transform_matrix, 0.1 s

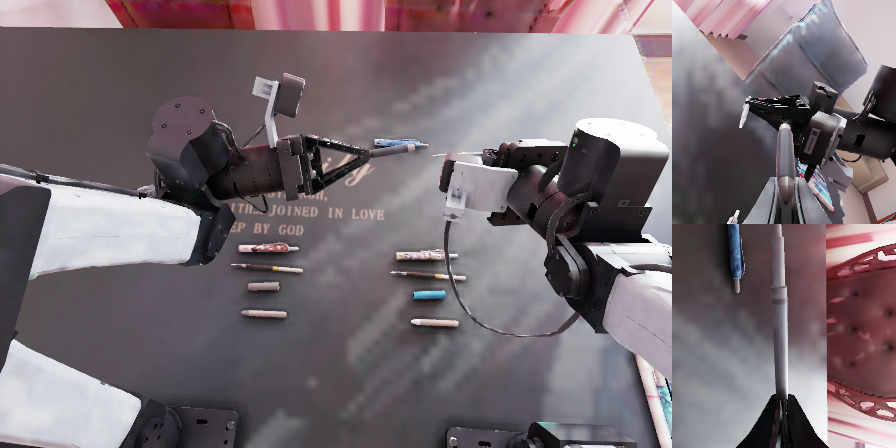R 364 -183 124, 83 23 -51, 53 -3 85, 3. L 322 -5 177, 23 -97 -1, -64 -16 75, 9. Camera 59 -11 557, 41 6 -91, 7 -100 -3
right matrix: -0.178 0.534 0.827 0.364 0.973 -0.030 0.229 -0.183 0.147 0.845 -0.514 0.124; gripper: 0.003
left matrix: 0.735 -0.639 0.226 0.322 0.161 -0.160 -0.974 -0.005 0.659 0.752 -0.015 0.177; gripper: 0.009

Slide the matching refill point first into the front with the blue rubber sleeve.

right matrix: -0.229 0.300 0.926 0.365 0.970 -0.014 0.244 -0.186 0.087 0.954 -0.288 0.158; gripper: 0.000
left matrix: 0.734 -0.641 0.226 0.322 0.161 -0.159 -0.974 -0.005 0.660 0.751 -0.014 0.177; gripper: 0.000
